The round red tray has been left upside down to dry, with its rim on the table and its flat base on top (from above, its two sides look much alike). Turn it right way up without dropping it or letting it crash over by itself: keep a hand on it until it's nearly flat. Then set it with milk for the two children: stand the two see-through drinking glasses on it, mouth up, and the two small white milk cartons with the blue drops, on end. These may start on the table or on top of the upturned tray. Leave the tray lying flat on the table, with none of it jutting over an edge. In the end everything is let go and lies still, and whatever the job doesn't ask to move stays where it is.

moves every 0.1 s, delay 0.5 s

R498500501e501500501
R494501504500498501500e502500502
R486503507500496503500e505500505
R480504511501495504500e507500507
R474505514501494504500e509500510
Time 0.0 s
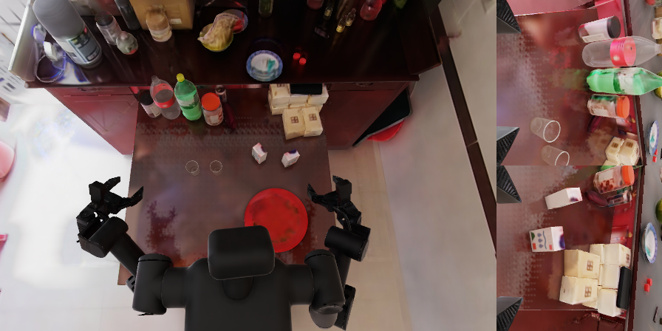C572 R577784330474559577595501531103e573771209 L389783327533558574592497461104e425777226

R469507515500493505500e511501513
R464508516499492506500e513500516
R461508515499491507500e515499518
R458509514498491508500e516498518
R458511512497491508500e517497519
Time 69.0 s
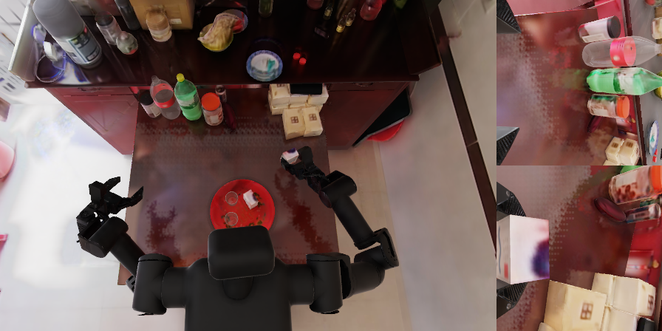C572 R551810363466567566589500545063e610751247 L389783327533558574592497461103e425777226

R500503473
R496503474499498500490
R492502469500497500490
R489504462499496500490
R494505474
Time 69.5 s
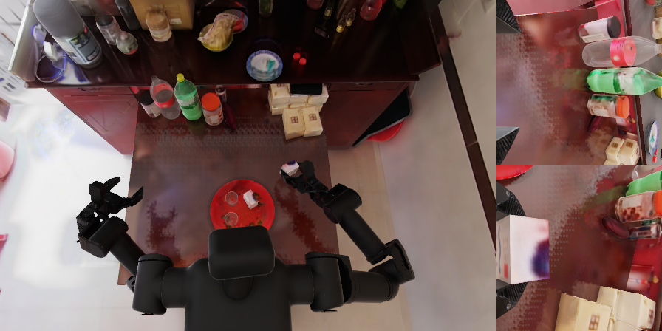C572 R550808347462566565586500551063e617744236 L389783327533558574592497461103e425777226

R490505476500497500490
R485504473500497500490
R480506465499496501490
R487504477499497500490
R485506478499497500490
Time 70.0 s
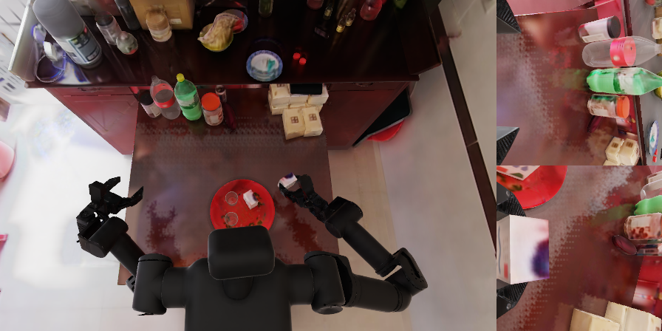C572 R546808333459567562584500555063e621737229 L389783327533558574592497461103e425777226

R479506475500497500490
R472508468499496501490
R481505478499497501490
R481506481499497501490
R476508479499497500490
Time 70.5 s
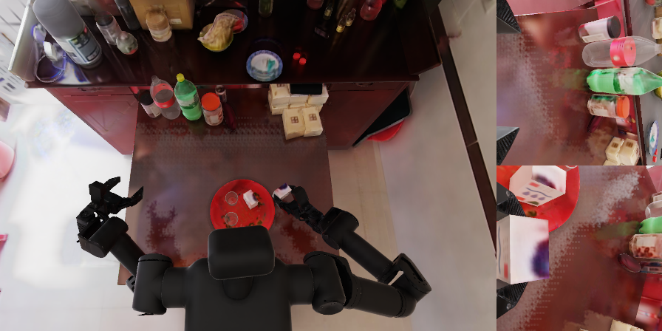C572 R540810322457567560581499559063e622734224 L389783327533558574592497461103e425777226

R469509474499496501490
R478504484
R479506485499498501490
R474509483500497500490
R469510480499496501490
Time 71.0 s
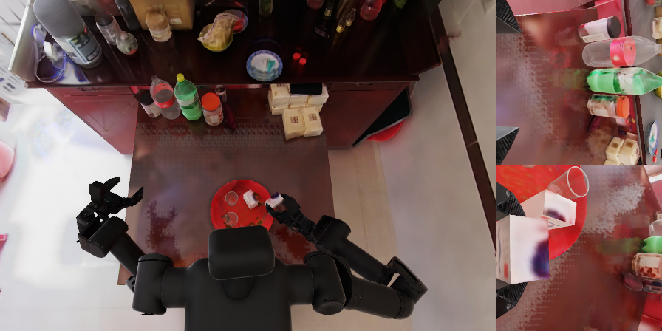C572 R530813311454567558577499563063e620737222 L389783327533558574592497461103e425777226

R477507485499497501490
R484509491
R487512492500498501490
R487513492
R492507495
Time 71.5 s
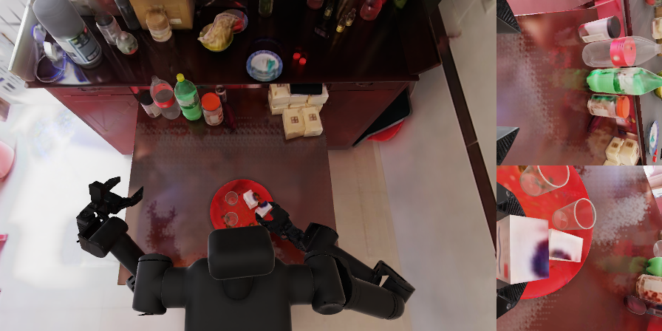C572 R520816304451567556574499567063e616744220 L389783327533558574592497461103e425777226

R492506496500499500490
R493506496
R492507495499499500490
R494506496
R494505497500499501490
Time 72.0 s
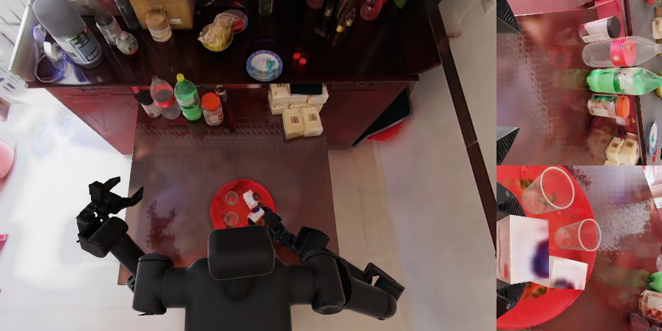C572 R511821299448567554572500570063e612749219 L389783327533558574592497461103e425777226

R494505496
R494505496499499500490
R494504496
R496502498
R498502498
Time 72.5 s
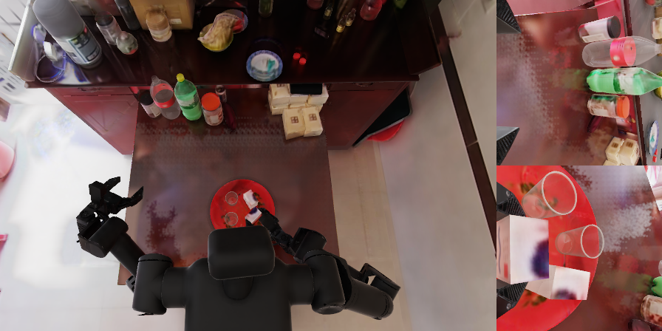C572 R509823298448567553571499570063e610752219 L389783327533558574592497461103e425777226

R499501498
R498501498
R498501498
R498501498
R498501498
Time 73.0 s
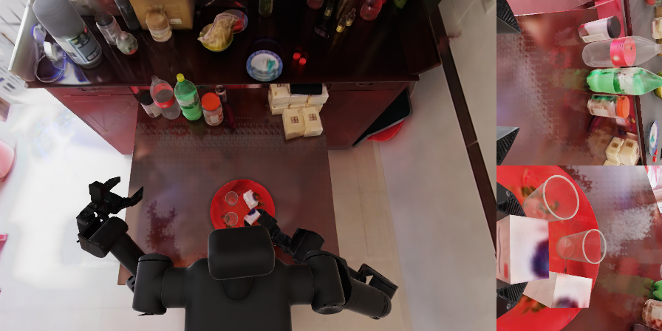C572 R507825297447567552570500571063e608753219 L389783327533558574592497461103e425777226

R498501498
R498501498
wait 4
R500500500500499500521
R500500500500499500521
R501500501500500500517
R502501500500500500507
R502501499
R503503499
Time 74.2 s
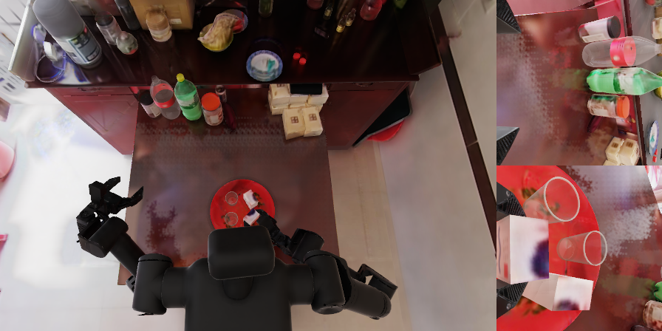C572 R506825296447567552570500571063e608753219 L389783327533558574592497461103e425777226

R503503499
R503503499
R507495495
R511487491
R512478489
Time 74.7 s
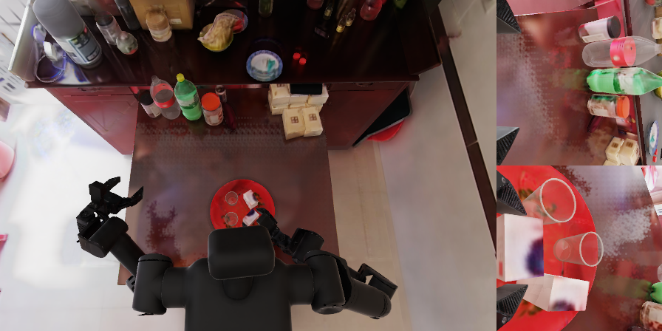C572 R506825297446566552570500572081e609753219 L389783327533558574592497461103e425777226

R512475489
R513470489
R514465488
R512466488
R511470489
R510472490
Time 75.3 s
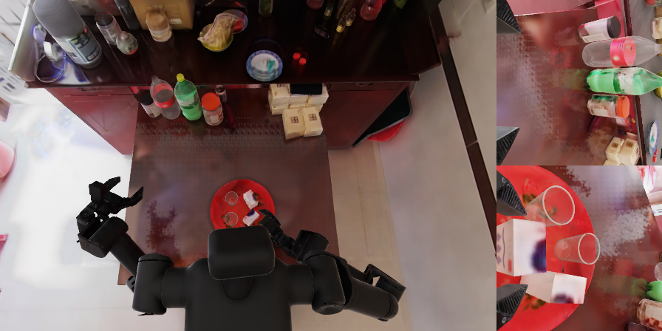C572 R509818294446566552570500572081e613747219 L389783327533558574592497461103e425777226

R510472491
R506485493
R502497495
R501502497
hold
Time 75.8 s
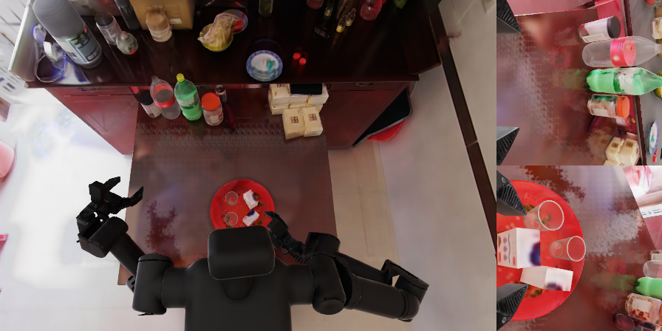C572 R514801289446566552570501571081e623732222 L389783327533558574592497461103e425777226

hold
hold
hold
hold
hold
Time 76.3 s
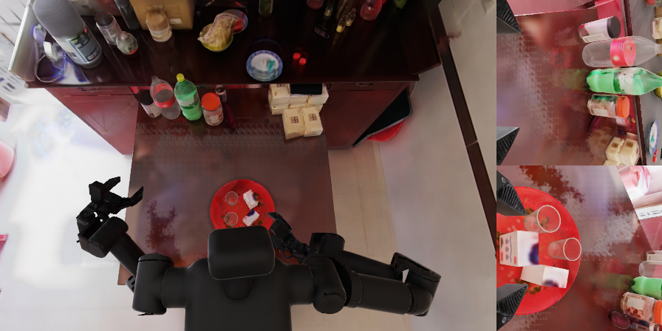C572 R516796287446566552570500572081e627722226 L389783327533558574592497461103e425777226

hold
hold
hold
hold
hold
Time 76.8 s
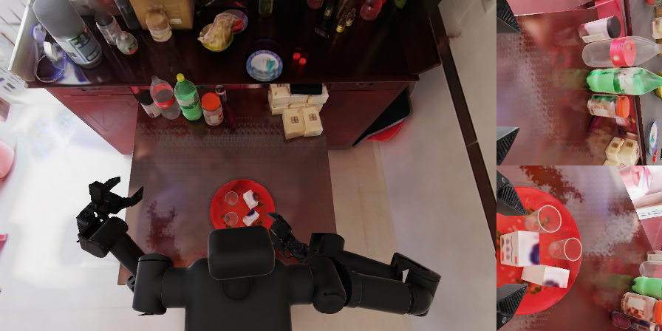C572 R516796287446567552570500572081e627722226 L389783327533558574592497461103e425777226

hold
hold
hold
hold
hold
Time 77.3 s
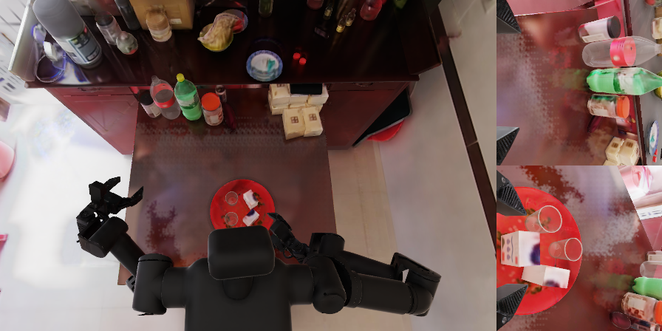C572 R516796287446567552570500572081e627722226 L389783327533558574592497461103e425777226

done
